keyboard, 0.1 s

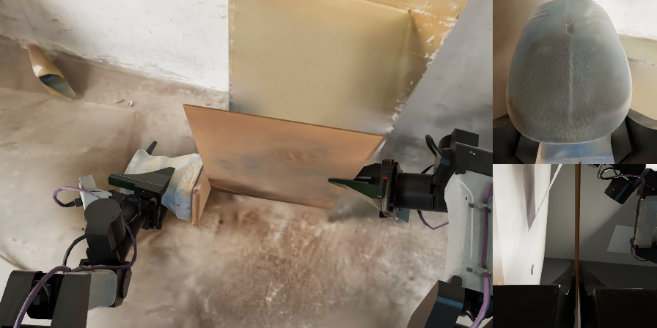R 144 782 332, -92 32 22, -17 17 -97, 2. L -154 955 398, 24 34 91, 14 -94 31, 64. Camera 1029, 0 91 42, 100 0 0

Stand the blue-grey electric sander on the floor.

R> x2 L> a4 f2 x42
